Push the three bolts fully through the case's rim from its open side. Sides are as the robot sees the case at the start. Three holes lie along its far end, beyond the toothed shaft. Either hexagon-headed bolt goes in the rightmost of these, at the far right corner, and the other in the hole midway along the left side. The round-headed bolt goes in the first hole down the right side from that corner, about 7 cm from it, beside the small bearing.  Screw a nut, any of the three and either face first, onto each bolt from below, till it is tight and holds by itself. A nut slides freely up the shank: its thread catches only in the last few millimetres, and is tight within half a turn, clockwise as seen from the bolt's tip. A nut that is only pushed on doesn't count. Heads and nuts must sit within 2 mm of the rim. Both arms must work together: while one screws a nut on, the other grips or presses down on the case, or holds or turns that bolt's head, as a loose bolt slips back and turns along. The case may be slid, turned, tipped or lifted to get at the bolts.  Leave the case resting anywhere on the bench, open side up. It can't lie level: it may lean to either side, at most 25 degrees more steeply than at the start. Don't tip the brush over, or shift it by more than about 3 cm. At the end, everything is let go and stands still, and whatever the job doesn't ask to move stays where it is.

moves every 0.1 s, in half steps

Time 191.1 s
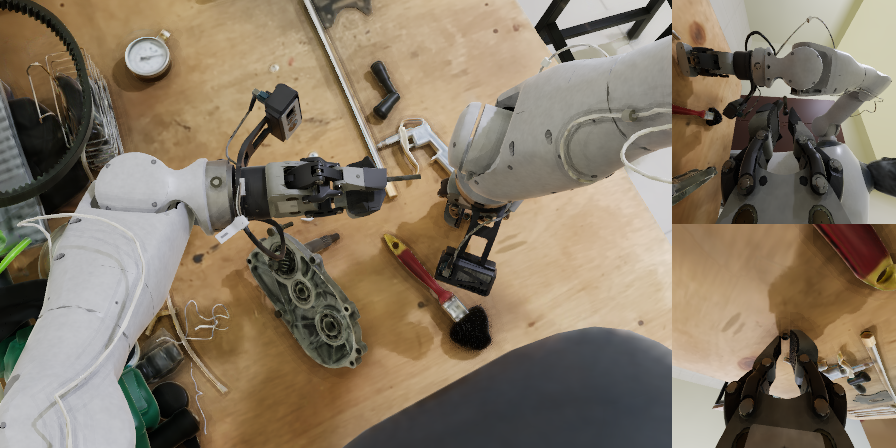C575 R543756318501600500406501534011e574620303 L512700313600498508498400508007e446656243

R499500502500500500490
R499500502500500500490
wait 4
R514474503
R530448505
R535442509
R533440508499502504490
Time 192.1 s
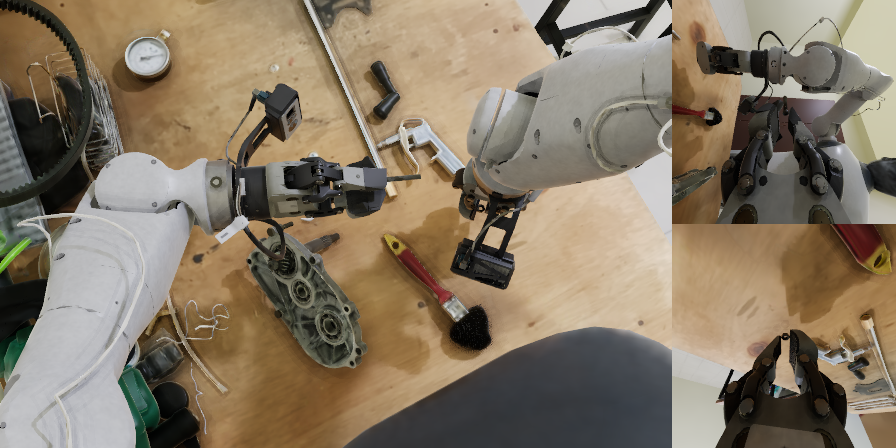C575 R547748319500600499406500533011e579614302 L512700313600498508498400508007e446656243

R533434503496504505490
R526454505497506503490
R513466500491510512490
R509466493484514520490
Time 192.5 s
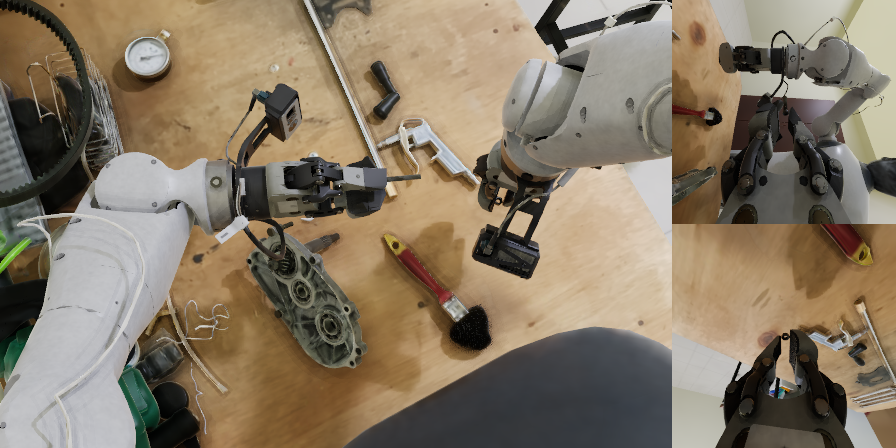C575 R550739318493600493407496538011e588607299 L512700313600498508498400508007e445655242

R505464493482520525490 L519500482
R501468492480520527490 L541500464
R501470492480520527490 L546500449
R501470496482522527490e569514485 L546498451e465474491
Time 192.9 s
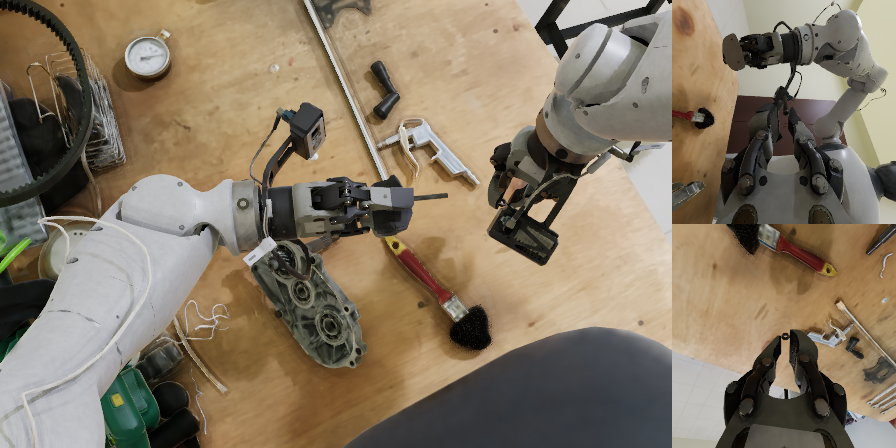C575 R549732316473594481415485551011e600607297 L520700306600498508498400507007e440651242

R500472494480522527490e567518484 L524500470e477490492
R501472492479522529490 L506496489
R501470492479522529490
R502472494480522527490
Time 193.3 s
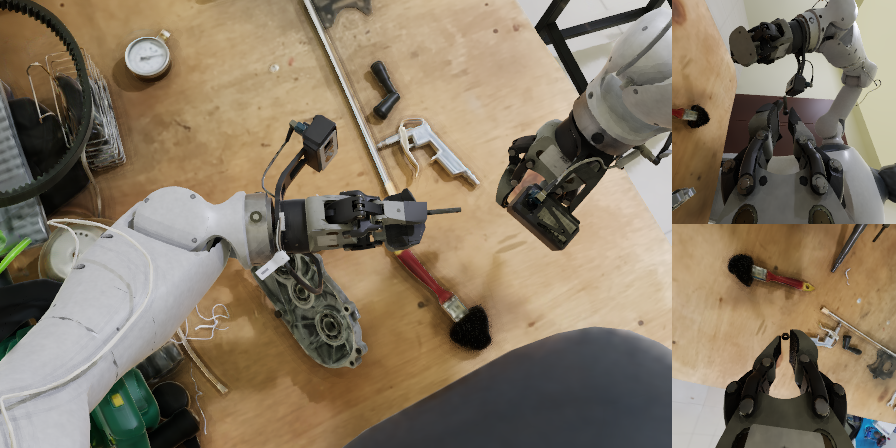C575 R548726313451583473427479565011e612611294 L522700304600498508498400508007e438650241

R500472494480520527490
R500472494480520527490
R500472494479522529490
R499470491477522528490
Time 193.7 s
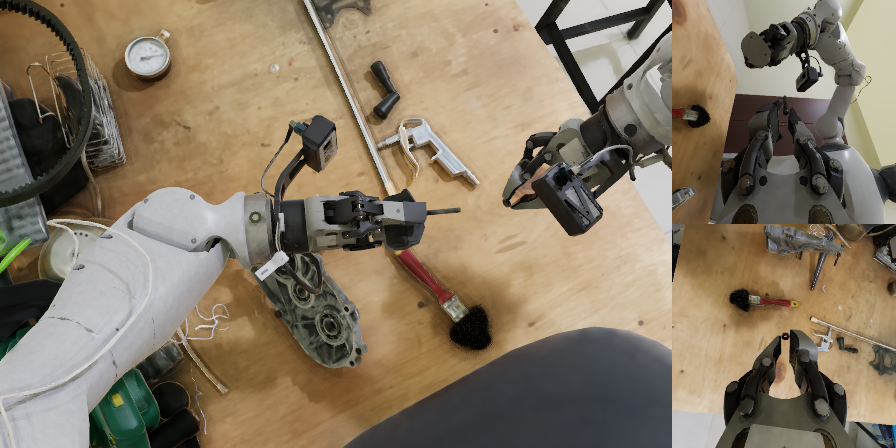C575 R547719311432566469441476577011e620615291 L522700304600498508498400508007e438650241

R502472490478522526490
R502474490478520526490
R502474490477520528490
R500474489477520528490
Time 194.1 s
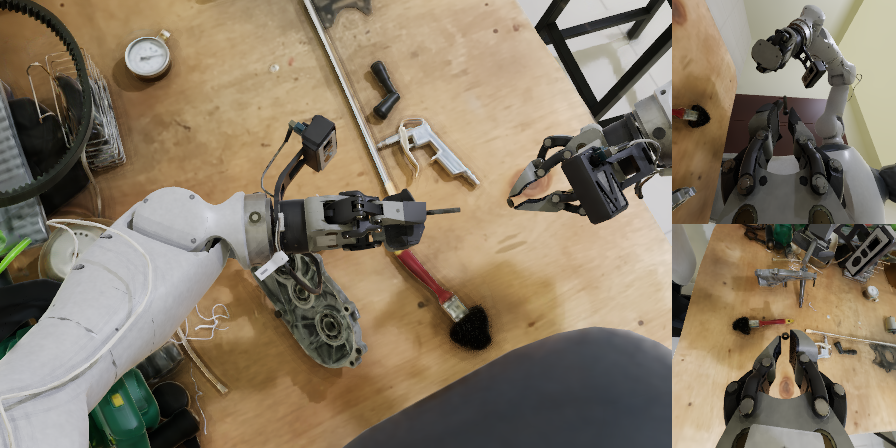C575 R547713309416546470457479588011e626621287 L522700304600498508498400508007e438650241

R500474489478520526490
R500472489478520526490
R500472489477520528490
R498472487477520528490 Le494506494
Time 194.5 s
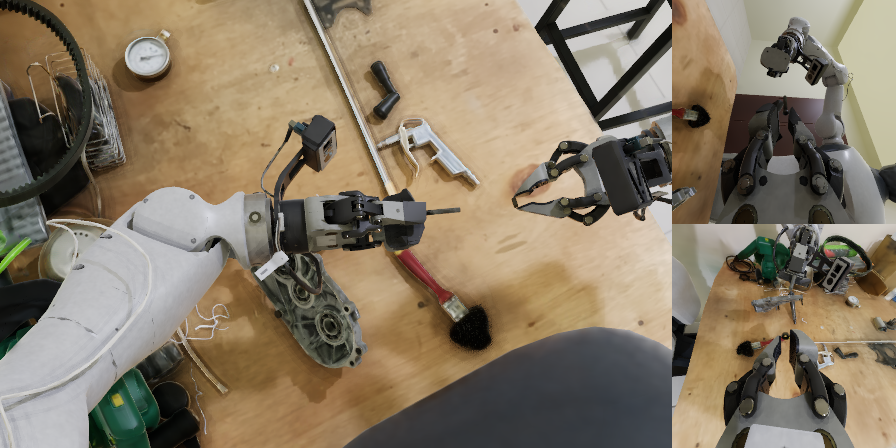C575 R546706308406525477473487595011e631626284 L522700304600499508498400507007e438650241

R498474489478520526490e526532475 Le494508494
R495472490478520526490
R489476490481516523490
R483482488484512520490
